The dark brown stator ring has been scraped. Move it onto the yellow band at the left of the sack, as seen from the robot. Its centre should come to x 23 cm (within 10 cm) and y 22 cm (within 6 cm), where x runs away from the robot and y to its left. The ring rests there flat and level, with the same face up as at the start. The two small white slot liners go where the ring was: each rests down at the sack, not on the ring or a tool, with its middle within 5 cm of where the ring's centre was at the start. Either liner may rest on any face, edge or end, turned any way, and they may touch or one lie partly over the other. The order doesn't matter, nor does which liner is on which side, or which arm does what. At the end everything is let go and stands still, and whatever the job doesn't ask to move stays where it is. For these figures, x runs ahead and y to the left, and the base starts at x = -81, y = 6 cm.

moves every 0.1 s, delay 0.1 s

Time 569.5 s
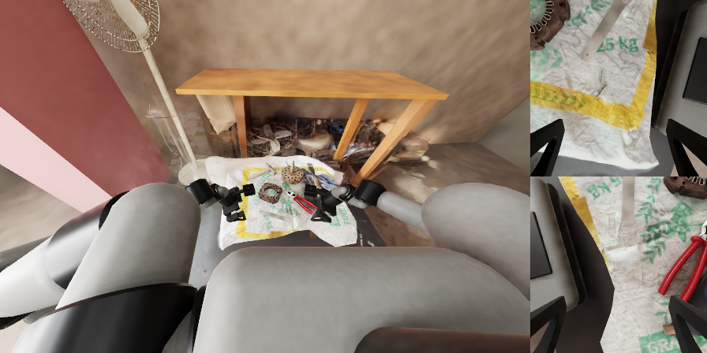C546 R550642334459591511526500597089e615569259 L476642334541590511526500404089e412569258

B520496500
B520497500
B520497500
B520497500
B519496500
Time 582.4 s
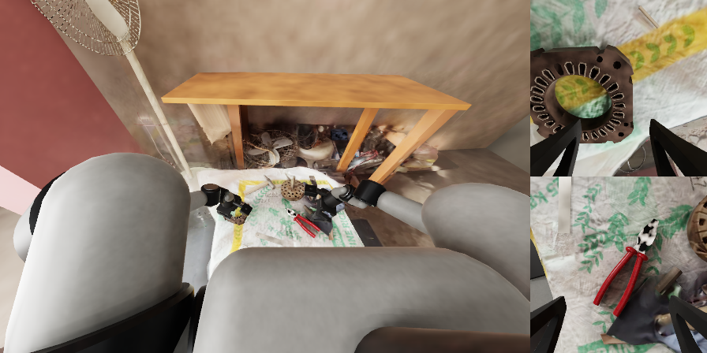C546 R550642334459591511526500597089e615569259 L461662342500600503463503407060e420568274

L522499465498483499490
L525506460498482499487
L527508459498482499494
L528507462499482499490
L530506465500482499494
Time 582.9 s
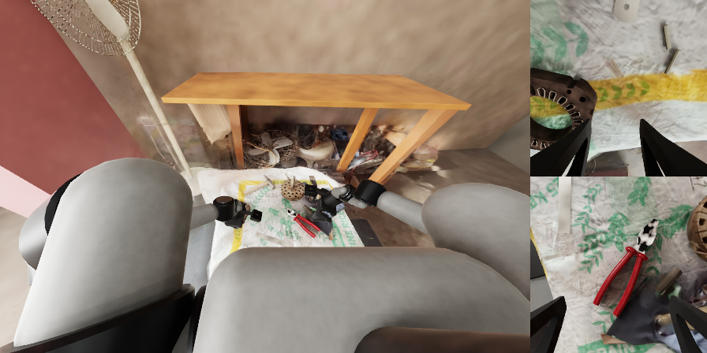C546 R550642334459591511526500597089e615569259 L472664324498600501498501400038e421573269

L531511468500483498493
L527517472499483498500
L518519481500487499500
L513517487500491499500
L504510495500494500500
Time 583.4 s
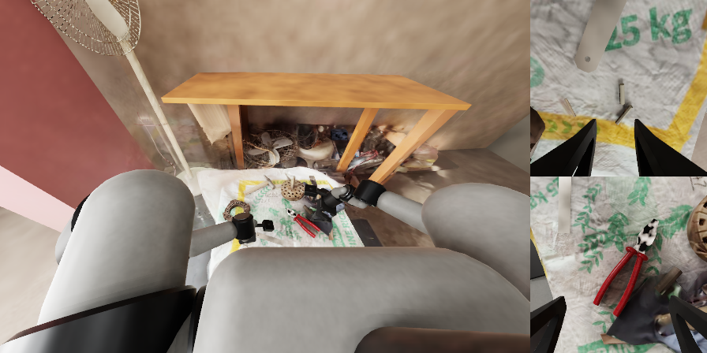C546 R550642334459591511526500597089e615569259 L482671314500600500519500402033e426583265

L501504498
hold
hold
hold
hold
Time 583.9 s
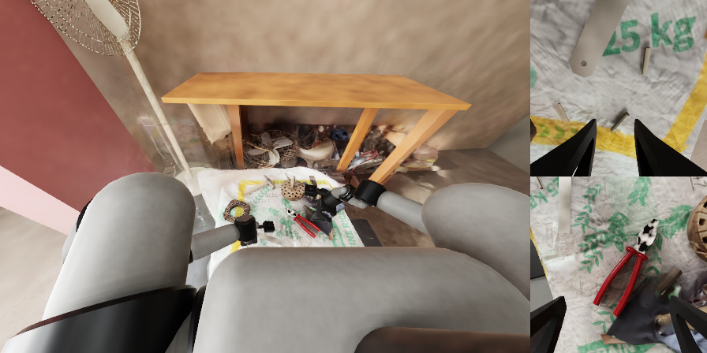C546 R550642334459591511526500597089e615569259 L482671314500600500521500402033e427585265

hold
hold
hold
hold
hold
